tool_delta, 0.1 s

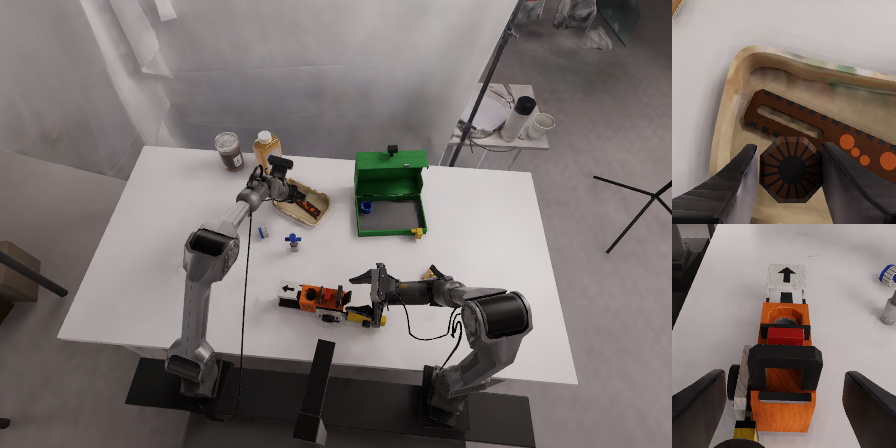R 50 941 346, -88 45 13, 14 -1 99, 69. L -149 994 704, 17 86 48, 95 -1 -32, 34. Camera 1059, 0 86 51, 100 -1 0

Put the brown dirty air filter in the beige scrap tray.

R500500500500500500501 L482501526500498500466
